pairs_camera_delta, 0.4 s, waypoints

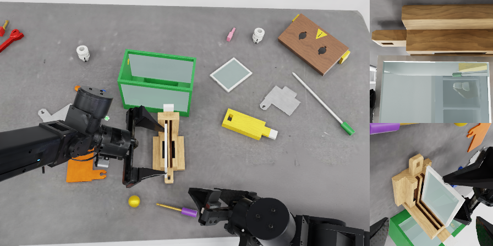R 42 135 597, -65 -25 71, -70 -17 -70, 70. L -53 61 679, 83 23 51, -3 -89 45, 100. Camera 704, 5 -46 -89

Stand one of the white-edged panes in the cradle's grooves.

R: position x=+0 y=+0 z=+0 grip=+1 | L: position x=+0 y=+4 z=+6 rotation rx=-0.5 ry=+0.5 rz=+0.3 grip=-41
